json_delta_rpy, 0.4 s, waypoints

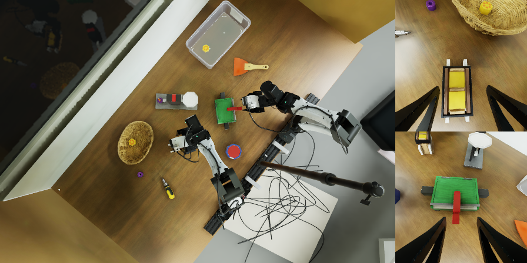R 271 -151 104, 53 50 -68, 73 -68 7, 49. L 394 193 75, 35 48 -81, 85 -53 5, 75. Camera 314 157 1424, 4 -5 -100, -77 -64 0

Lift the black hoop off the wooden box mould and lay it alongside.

{"right": {"position": {"x": 0.1, "y": 0.7, "z": 1.0}, "rotation": {"roll": 0.2, "pitch": -0.4, "yaw": 0.2}}, "left": {"position": {"x": -6.2, "y": 4.2, "z": -19.1}, "rotation": {"roll": 0.4, "pitch": 2.4, "yaw": 0.0}, "grip": 0.81}}
